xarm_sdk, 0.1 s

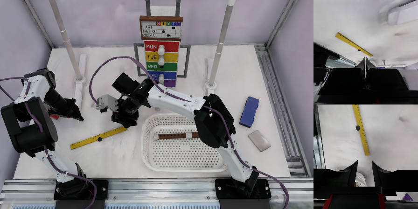R 256 145 94, -7 57 -82, 99 12 0, 45. L 269 338 90, -6 -19 -98, 96 -27 -1, 0. Camera -175 0 944, 51 2 -86, 0 -100 -2
right.set_servo_cartesian([255.8, 145.1, 93.8, 180.0, -35.0, 96.7])
right.set_gripper_position(431)
left.set_servo_cartesian([268.8, 337.8, 89.9, -179.7, 11.7, 74.5])
left.set_gripper_position(0)

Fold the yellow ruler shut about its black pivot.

right.set_servo_cartesian([258.3, 160.9, 85.1, 178.6, -38.6, 104.0])
right.set_gripper_position(436)
left.set_servo_cartesian([268.8, 337.8, 90.0, -179.7, 11.7, 74.5])
